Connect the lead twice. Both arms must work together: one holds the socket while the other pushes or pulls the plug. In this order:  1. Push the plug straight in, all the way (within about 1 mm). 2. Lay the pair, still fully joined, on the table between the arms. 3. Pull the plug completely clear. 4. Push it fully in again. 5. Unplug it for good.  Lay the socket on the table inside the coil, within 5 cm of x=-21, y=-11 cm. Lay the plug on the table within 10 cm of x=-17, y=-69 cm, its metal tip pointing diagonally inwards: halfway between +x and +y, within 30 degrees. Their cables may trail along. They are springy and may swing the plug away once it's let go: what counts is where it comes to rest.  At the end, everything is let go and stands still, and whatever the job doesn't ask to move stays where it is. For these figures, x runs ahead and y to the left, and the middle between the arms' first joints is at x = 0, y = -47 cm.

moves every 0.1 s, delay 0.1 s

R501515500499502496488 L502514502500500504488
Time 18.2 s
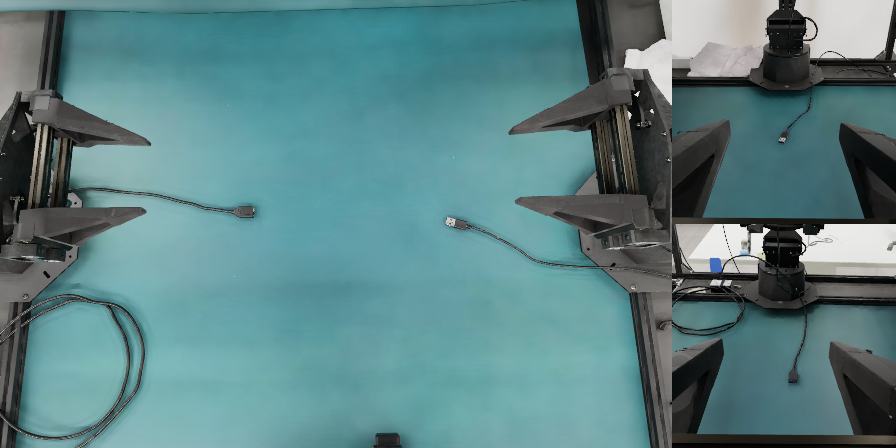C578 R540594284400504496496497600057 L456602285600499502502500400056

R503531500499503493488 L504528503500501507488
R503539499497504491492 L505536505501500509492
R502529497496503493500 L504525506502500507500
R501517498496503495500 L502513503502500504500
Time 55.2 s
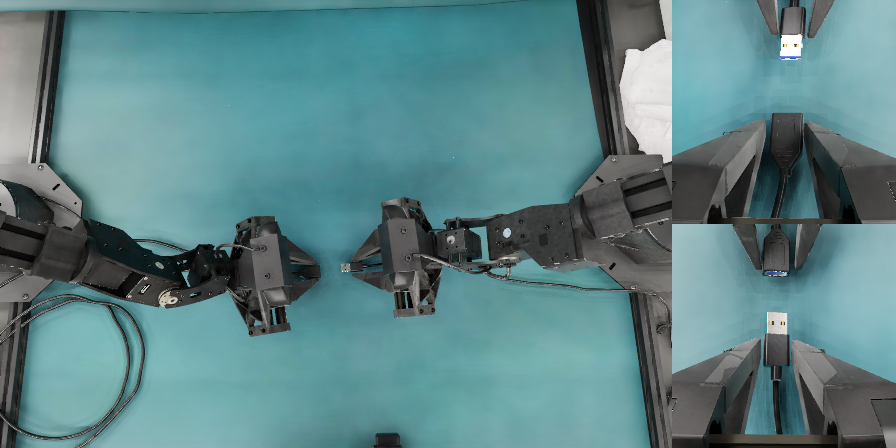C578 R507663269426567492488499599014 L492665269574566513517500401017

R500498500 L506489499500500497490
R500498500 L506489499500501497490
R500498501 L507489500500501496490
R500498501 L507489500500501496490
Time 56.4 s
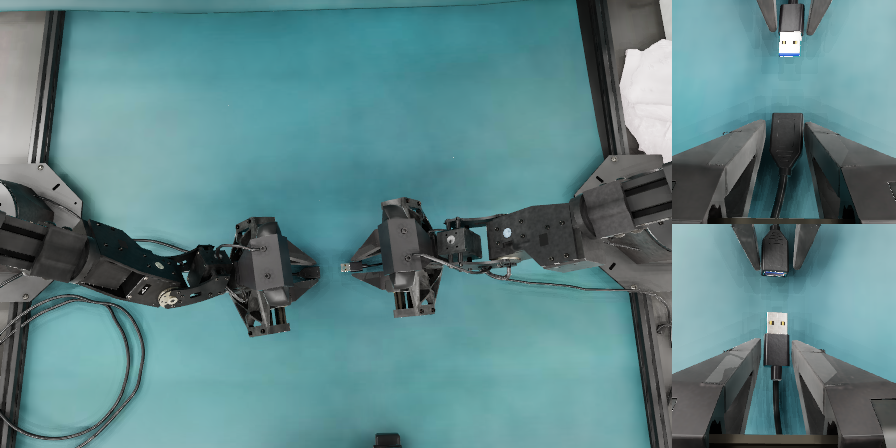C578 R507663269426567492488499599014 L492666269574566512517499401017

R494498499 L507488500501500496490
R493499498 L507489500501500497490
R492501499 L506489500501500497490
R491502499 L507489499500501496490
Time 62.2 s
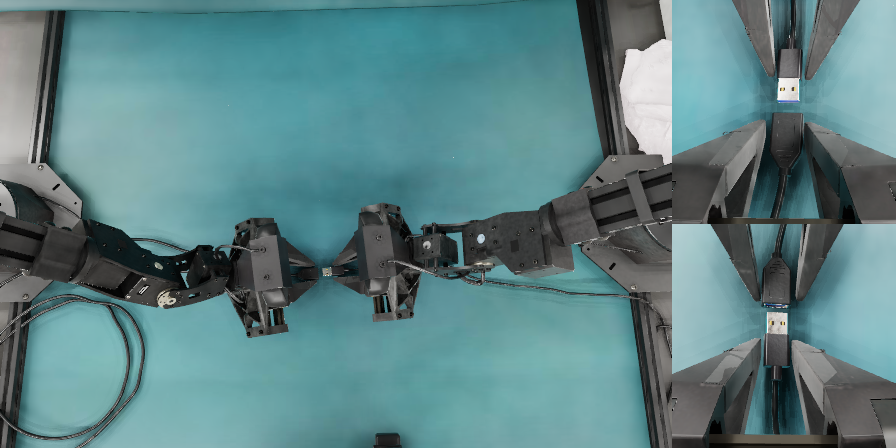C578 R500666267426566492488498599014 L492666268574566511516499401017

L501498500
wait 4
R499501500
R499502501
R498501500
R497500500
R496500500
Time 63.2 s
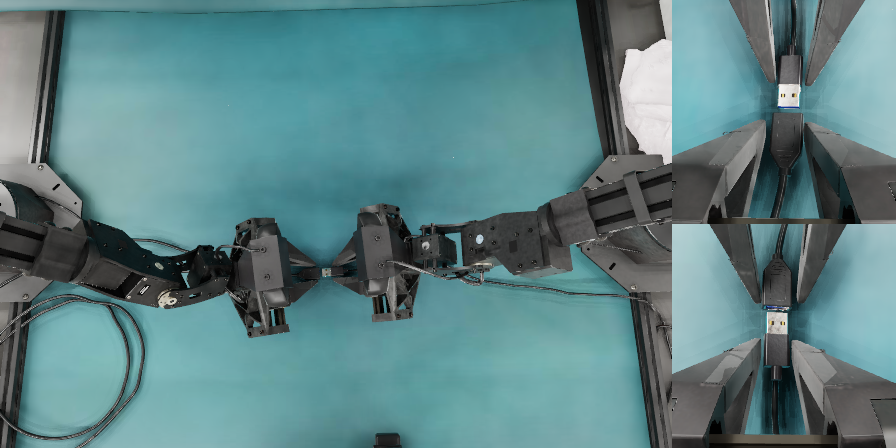C578 R500666267426566492488499599014 L492666268574566512516499401017

R497500500
R497500500
R496500500
R496500500
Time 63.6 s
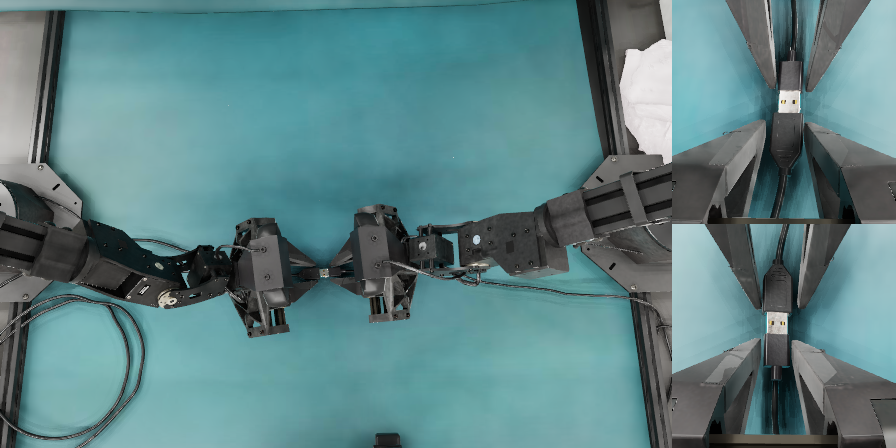C578 R499666267426567492488499599014 L492666268574566512516499401017

R496500500
R497499500
R498499500
R498498501
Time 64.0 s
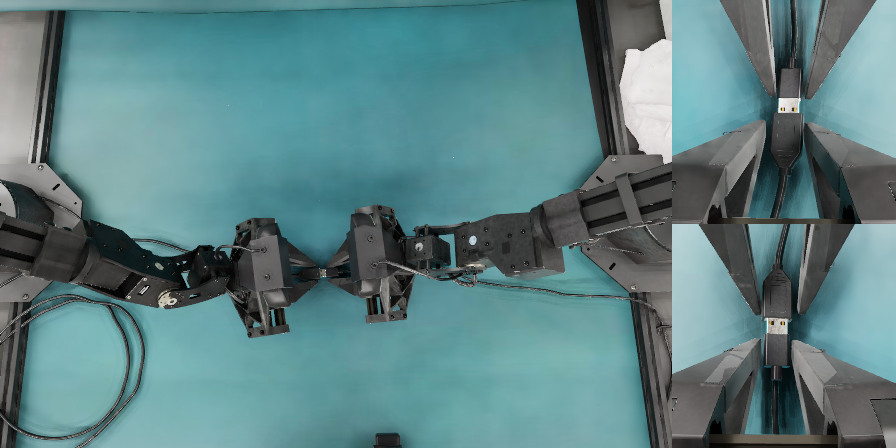C578 R498666267426567492488499599014 L492666268574566512516499401017

R499499501
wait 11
R497498500 L502499500
R495498500500501501490 L503498501
R494497499 L504498501
R493497498 L506497501500500499490
R491495498499500502490 L508495501
R490494498 L510494501
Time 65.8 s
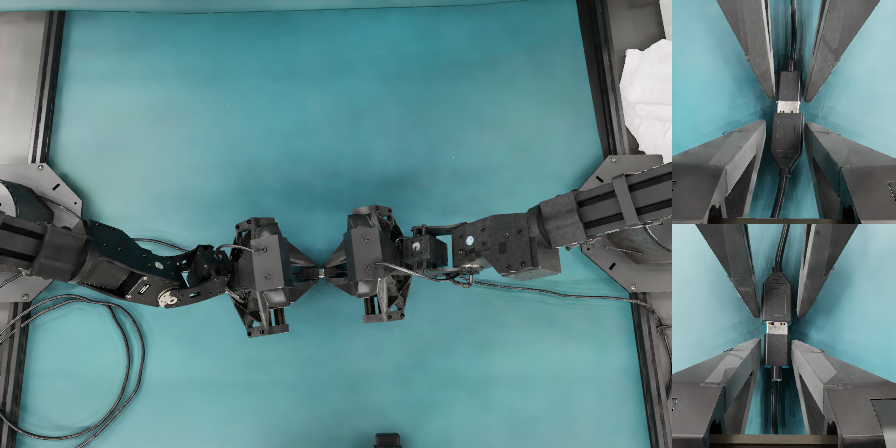C578 R498666267426567492488498599014 L492666268573567511516499401017

R489493498 L511494502500499497490
R488493499 L512493503501499497490
R486492499499501503490 L514492503501499496490
R486492499499501503490 L515492503501499496490
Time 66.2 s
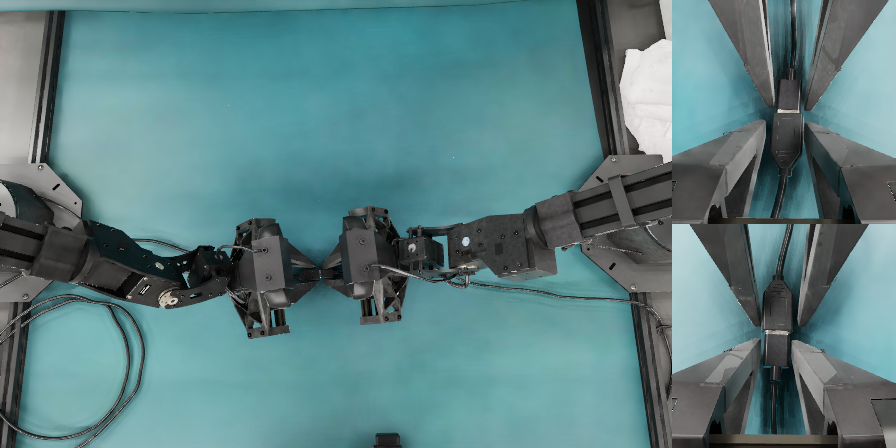C578 R497666266427567492487498599014 L492666268573567511516499401017

R487491500499501504490 L515491504501499496490
R487489500499501504490 L515490504501499496490
R488489500499501504490 L515490504501499496490
R488489500499501504490 L515490504500499496490
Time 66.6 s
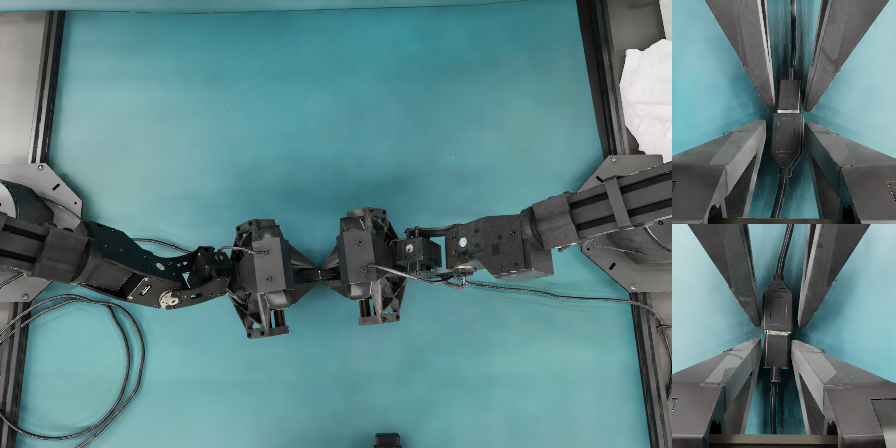C578 R496667266427568492487498599014 L492666268573568511515499401016

R487489500499501505490 L516490504500499496490
R488489500499501504490 L516489504500499495490
R488488500499501505490 L515489505501498495490
R487488501498502505490 L515490505501498495490
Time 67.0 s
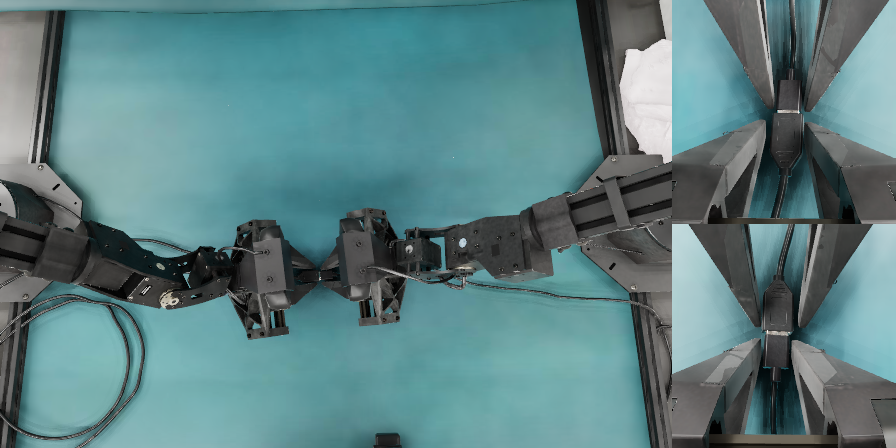C578 R496667266427568491487498599014 L492666267573568510515499401016

R488488501499501505490 L515489505501498495490
R495487502499501503490 L508488505501498497490
R503486503 L500486504500498498490
R505486503499502502490 L499487503
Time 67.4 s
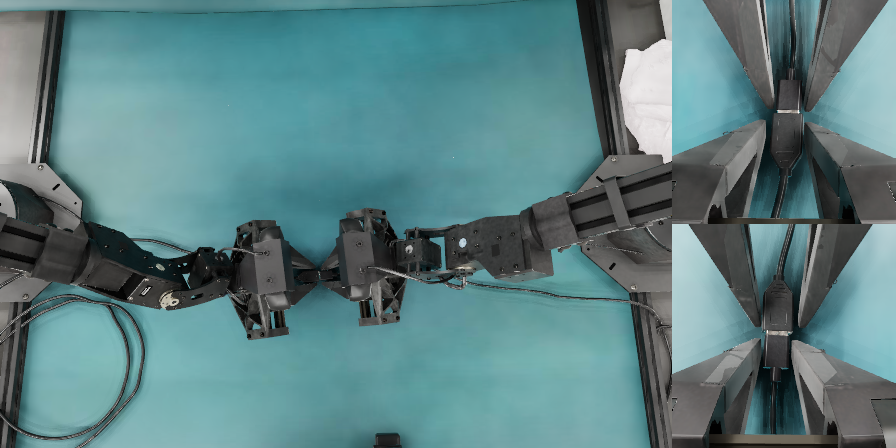C578 R496667266427568491487498599014 L492666267573568511515500401016

R507491503 L498491503500499499490
R509497504499502499490 L497498502
R510500503 L495501501500499501490
R512503503499501497490 L494504501499499502490
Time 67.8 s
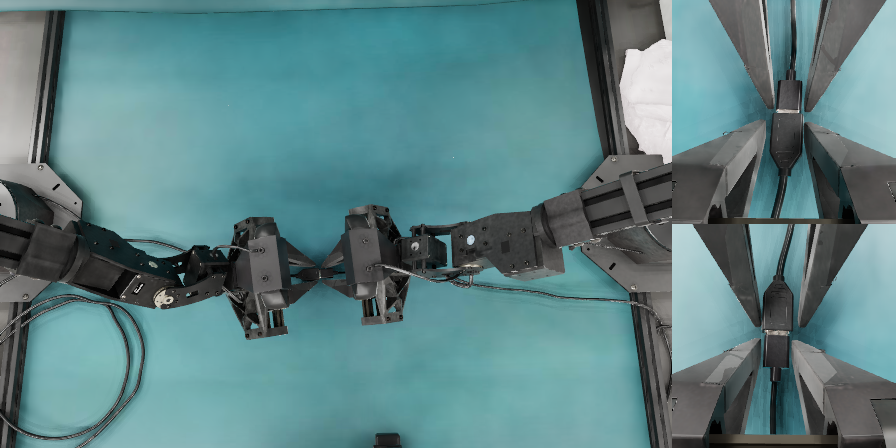C578 R496663266425566492487498599014 L492662268574566511516500401016

R514504503499501496490 L492506501500500503490
R515505503499501495490 L491507501500500504490
R517507504499501495490 L489510500499500505490
R519508503499501496490 L489510499499500504490
